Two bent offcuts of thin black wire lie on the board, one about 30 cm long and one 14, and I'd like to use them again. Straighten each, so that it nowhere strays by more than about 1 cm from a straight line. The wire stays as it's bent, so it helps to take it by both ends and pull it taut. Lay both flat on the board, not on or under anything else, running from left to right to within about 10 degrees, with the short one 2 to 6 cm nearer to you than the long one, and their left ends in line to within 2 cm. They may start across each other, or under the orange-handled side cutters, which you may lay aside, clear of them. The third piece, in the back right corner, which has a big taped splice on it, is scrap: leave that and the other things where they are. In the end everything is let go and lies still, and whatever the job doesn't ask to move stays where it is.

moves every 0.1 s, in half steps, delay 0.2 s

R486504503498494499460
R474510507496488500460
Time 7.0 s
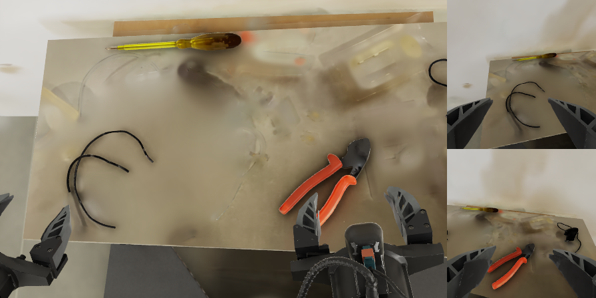C572 R501678282490556582599502511079e515596166 L403681283518559579598499478079e380594169

R441522514489472498460
R415532521486460496471
R391536532485450493484
R381540537484444492495
R376540541485442490500
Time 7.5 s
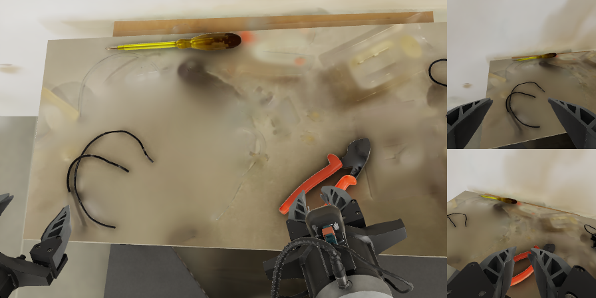C572 R484685284471565570593502537018e519601176 L403681283518559579598499478079e380594169

R375540543487442487500
R373540542488442485500
R374540545490442486500
R373540546491442485500
R375540546493442481500
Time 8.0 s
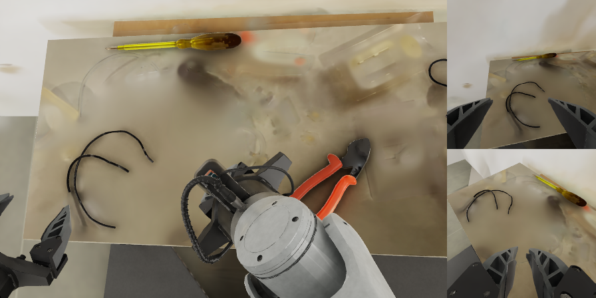C572 R452698291450578537562502579018e517612205 L403681283518559579598499478079e380594169

R385534542495446482500
R397530538498454484500
R431520529500468488500
R455512518501480491500
R484506511500490496500
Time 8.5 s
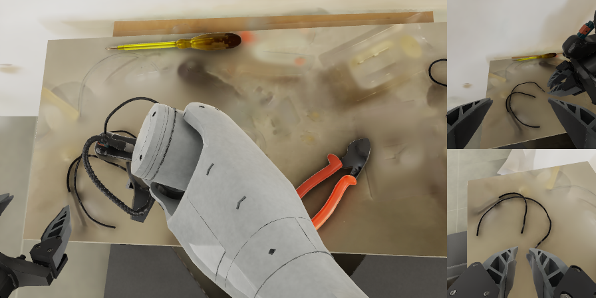C572 R425707298451586511524501597018e502613235 L403681283518559579598499478079e380594169

R493500503
hold
hold
hold
R494510501501504506500
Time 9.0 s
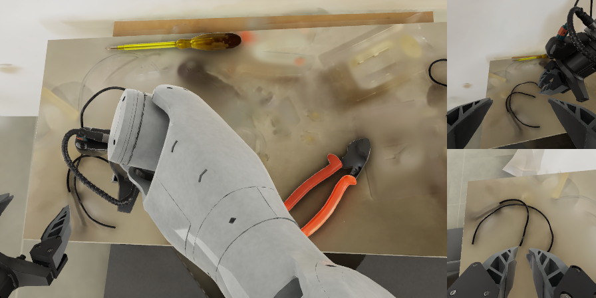C572 R423707300452587510519500598018e496611241 L403681283518559579598499478079e380594169

R487518501501506513500
R477532499503510521500
R471542500506514528500
R483536494502510518500
R494524494498506506500
R494508506
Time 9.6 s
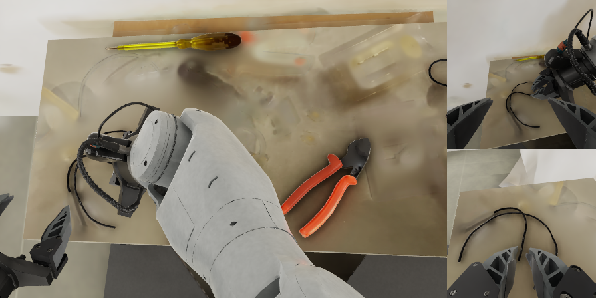C572 R418715299439577517526500596018e491611241 L403681283518559579598499478079e380594169

R497506505
R501504503500500500482
R502502501500500500482
R501502498500500500494
R502502497
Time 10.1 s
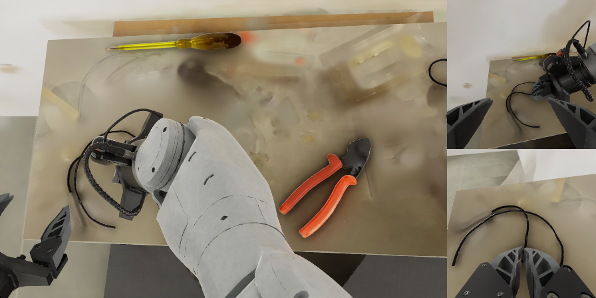C572 R417716301438576518527500596003e488610243 L403681283518559579598499478079e380594169

hold
hold
R505502496498504499498 L504508500494502501460
R509500494 L511518502489504502460
R527498484500514500498 L525534509477510506460
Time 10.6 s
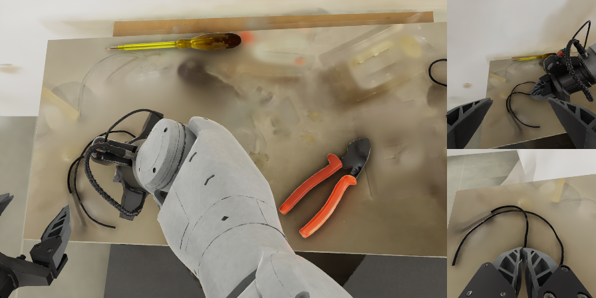C572 R417716300438577518528500596003e490611240 L403682282518560578598499478065e380595171

R547496475500526500498 L536550511466514509471
R569498456499538502498 L548564521457518515483
R579496448501544503498 L557580522449522520494
R580500447499542502498 L556568527456520517500
R570500450499540502498 L548558526464516515500
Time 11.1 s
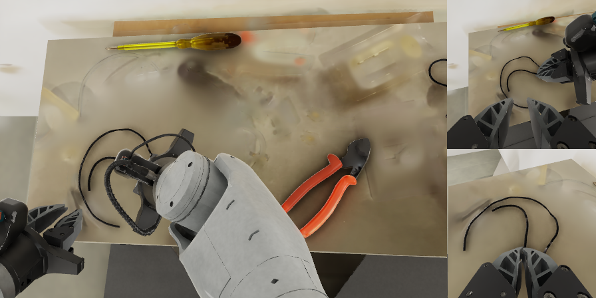C572 R431715295446577534552499586003e500615224 L412698283517586548594500466018e380604182

R548498467501528503498 L533540519476510511500
R531500475499516502498 L523524512484506506500
R513496494500508500498 L511512505493504503500
R504496500 L507502504
R498496503
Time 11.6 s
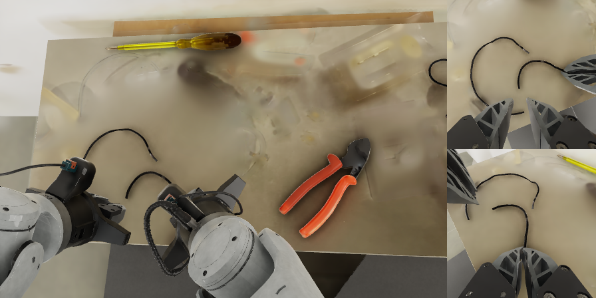C572 R443716287454577544568500573003e507616208 L419707286513595528591500459018e384613200

R498496503
R500496504
R498496503
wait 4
L502508508500502500500
L505516515500506500500
L507530526500510500500
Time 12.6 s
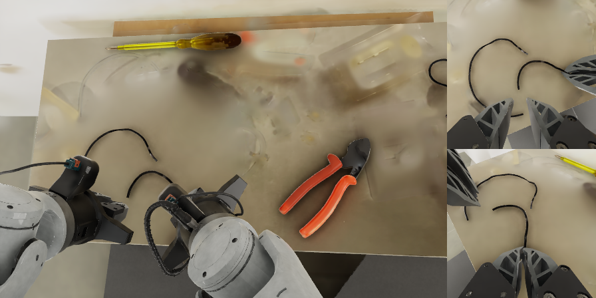C572 R443715287454577544569500573003e507616207 L420708287513595528591500458018e384614202

L507540533499512502500
L503532525499508502500
L500518514
L500512504
L502508501
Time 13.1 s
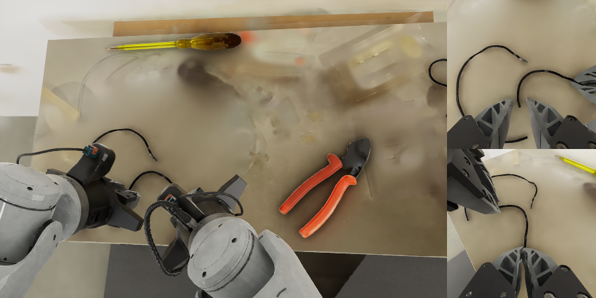C572 R443715287454577544569500573003e507616207 L421715292515595527587500451018e385615210

L502504501500502500482
L500502500500502500482
L499500502500500500494
hold
hold
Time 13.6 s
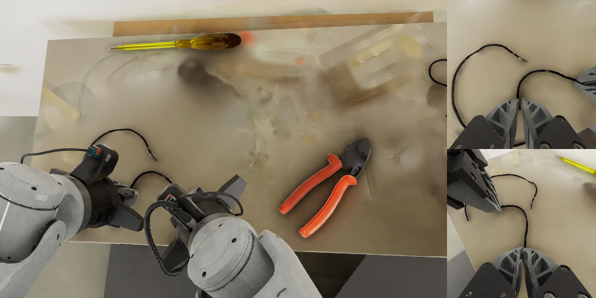C572 R443715287454577544569500573002e507616207 L422716292515595527587500451002e384615211

hold
R500500500500498500498 L497500501500502500498
R500500500500496500498 L497498501500504500498
R498500503500484500498 L493496503500520500498
R496500509500472500498 L491494503500534500498
R496500517503458499498 L482494505502552501498
R497500519503448499498 L481498504502564501498
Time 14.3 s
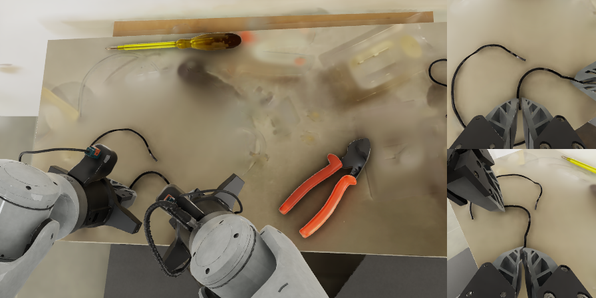C572 R441715287449577538561501579002e508616212 L420715292519595524580499440002e379614215

R498500522502444497498 L475500505501572503498
R497500527502444497498 L475500505499574502498
R495500526501442498498 L472500506499572502498
R494500527501444498498 L471502505501568503498
R500500526504456498498 L473502504501556503498
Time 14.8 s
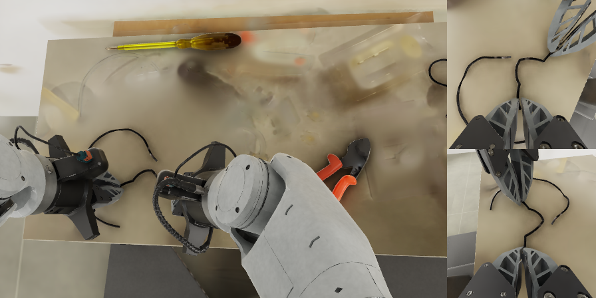C572 R438715289436576509516501599002e509614230 L416715293531595509530500404002e365608229

R506500520502466497498 L475504503501542503498
R513504509499480497498 L477504502499524502498
R515502510501490498498 L477504499499512502498
R516502501 L482502498
R512500500 L485500497
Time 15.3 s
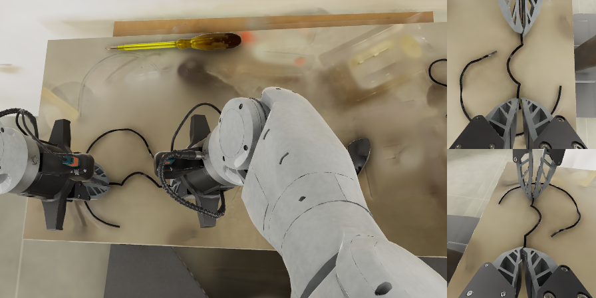C572 R439715293435576493490500599002e503609246 L412715294532595500497501400002e362604238

R510500499 L491498496
R508500498 L492498497
R509502497498500499515 L492498497499500502515
R508502495498500499515 L493500496499500502515
R511494498498500499511 L491492496499500502511
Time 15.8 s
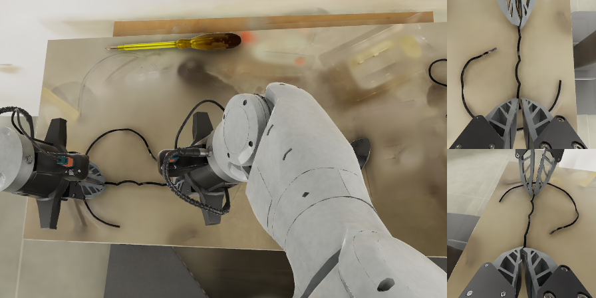C572 R440715293436576493489499599010e504609245 L410715294531595500496501400009e361604238

R513486499 L492484497
R524472504 L486474496
R534464503 L482468495
R536470504 L479472496
R528480501 L482478495
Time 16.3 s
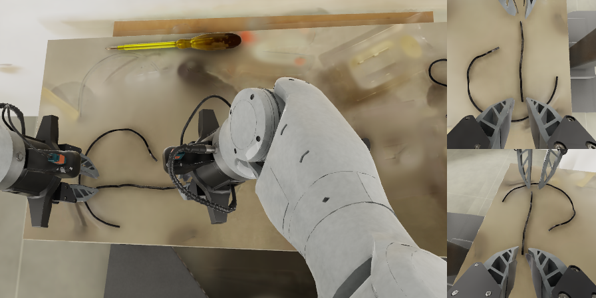C572 R444710293436576493489500599016e509610243 L408710295531595500496501400016e359602238

R516492498 L489490495
R507498500 L494496494
L497500493
L496500495
L496502495
